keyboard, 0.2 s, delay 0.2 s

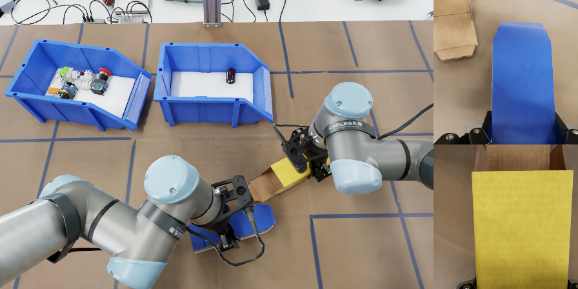R 239 750 302, -1 100 0, -47 0 88, 68. L 36 707 127, 36 93 -6, 26 -16 -95, 63. Camera 771, 0 90 44, 100 0 0

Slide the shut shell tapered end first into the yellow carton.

R> x19 L> s1 x16
